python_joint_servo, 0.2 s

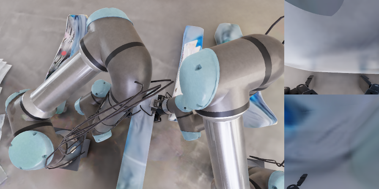R joints 118 -35 137 -205 -68 123, 261 25 5, 1 43 -90, 100 -3 0, 87. L joints 36 -27 148 -230 -104 -145, 264 131 7, -1 -40 -92, -100 3 0, 87. Camera 80 34 937, 27 6 -96, 15 -99 -2
right.servo_j([2.062, -0.606, 2.385, -3.581, -1.190, 2.142])
right.gripper.move(0.087)
left.servo_j([0.622, -0.466, 2.580, -4.019, -1.813, -2.527])
left.gripper.move(0.087)

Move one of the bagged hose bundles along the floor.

right.servo_j([2.048, -0.615, 2.384, -3.587, -1.166, 2.124])
right.gripper.move(0.088)
left.servo_j([0.642, -0.485, 2.568, -4.006, -1.833, -2.506])
left.gripper.move(0.088)
